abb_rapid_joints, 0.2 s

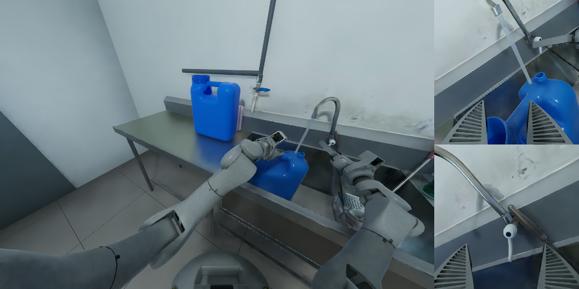R joints -43 4 54 -113 16 -40 29, 596 -606 428, 97 -26 -2, -24 -86 -45, 117. L joints 24 -4 51 -112 24 59 -25, 573 -290 458, 66 -68 -34, -74 -48 -47, 71. Base. Camera 46 24 806, 84 -1 -55, 0 -100 1
T_ROB_R: MoveAbsJ [-43.4,3.9,54.4,-112.7,16.3,-40.1,29.1], vmax, fine, tool0;
T_ROB_R: g_MoveTo 117.3;
T_ROB_L: MoveAbsJ [23.5,-3.9,50.8,-112.4,24.4,59.0,-24.9], vmax, fine, tool0;
T_ROB_L: g_MoveTo 71.4;
Set_base [0.0,0.0,0.0];

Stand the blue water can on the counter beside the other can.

T_ROB_R: MoveAbsJ [-43.4,3.8,54.4,-113.3,16.4,-41.0,28.9], vmax, fine, tool0;
T_ROB_R: g_MoveTo 120.0;
